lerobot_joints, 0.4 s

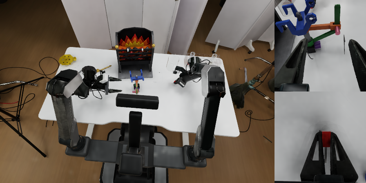R joints 3 136 -90 32 28 -61, 439 -233 27, 18 47 -86, 93 -37 0, 11. L joints -10 117 -30 -56 -68 35, 310 122 136, 16 -97 -19, -98 -13 -14, 60. Camera -163 -15 902, 50 3 -87, 8 -100 1
{"right_j1.pos": 3.4, "right_j2.pos": 135.6, "right_j3.pos": -90.0, "right_j4.pos": 31.6, "right_j5.pos": 28.1, "right_j6.pos": -61.4, "right_grip.pos": 12, "left_j1.pos": -10.1, "left_j2.pos": 116.6, "left_j3.pos": -30.1, "left_j4.pos": -56.4, "left_j5.pos": -68.2, "left_j6.pos": 35.2, "left_grip.pos": 64}

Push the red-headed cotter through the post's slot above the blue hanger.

{"right_j1.pos": 2.4, "right_j2.pos": 135.6, "right_j3.pos": -91.7, "right_j4.pos": 43.3, "right_j5.pos": 31.6, "right_j6.pos": -81.4, "right_grip.pos": 0, "left_j1.pos": -10.1, "left_j2.pos": 116.6, "left_j3.pos": -30.1, "left_j4.pos": -56.4, "left_j5.pos": -68.2, "left_j6.pos": 35.2, "left_grip.pos": 64}
